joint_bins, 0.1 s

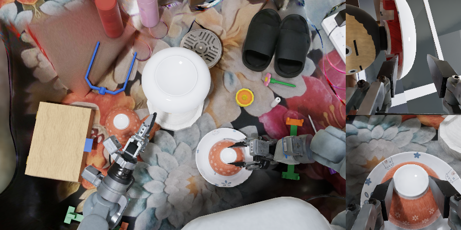R joints -74 37 -10 88 12 11 -34, 243 -141 100, 19 74 -64, 97 -26 -1, 46. L joints 71 -65 4 -63 -95 15 70, 371 58 269, 66 -66 37, -26 26 93, 37. Camera 118 64 1436, 21 -5 -98, -24 -97 0

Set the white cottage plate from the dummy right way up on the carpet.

128 128 128 128 128 128 128 0 126 126 128 127 128 128 123 91
